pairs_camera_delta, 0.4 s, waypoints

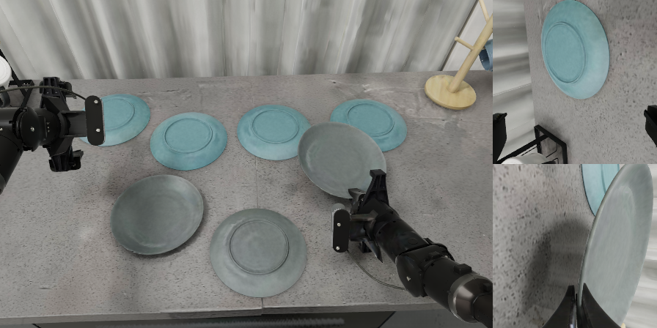R 208 61 713, -19 -40 90, 2 -91 -40, 3. L -330 -73 706, -7 -15 99, 6 99 15, 98. Camera 657, 0 -62 -78

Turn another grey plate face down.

R: position x=-6 y=-49 z=-44 rotation rx=+16.5 ry=-13.5 rz=+17.1 grip=-3 | L: position x=+0 y=+0 z=+0 grip=+1
